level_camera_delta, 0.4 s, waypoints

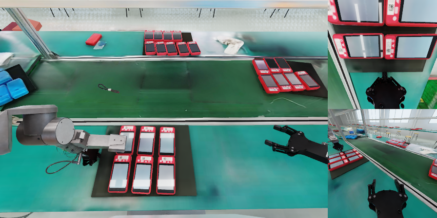R 381 456 198, -66 39 64, 70 0 72, 70. L -246 549 152, 4 100 3, 2 3 -100, 0. Camera 560, 1 83 56, 100 -1 0

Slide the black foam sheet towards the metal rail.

R500499501500500500499 L518501490497503496500
